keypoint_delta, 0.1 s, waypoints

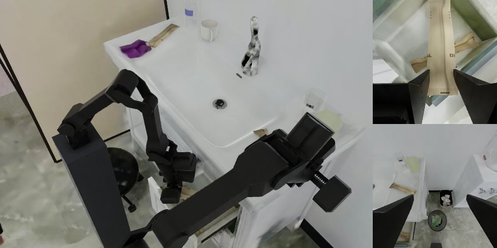R 277 608 418, 62 66 43, 57 0 -82, 86. L -25 1062 643, 27 96 -4, -13 0 -99, 35. Camera 890, 0 74 67, 100 0 0

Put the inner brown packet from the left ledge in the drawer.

R500500500 L499502501504499506502499492
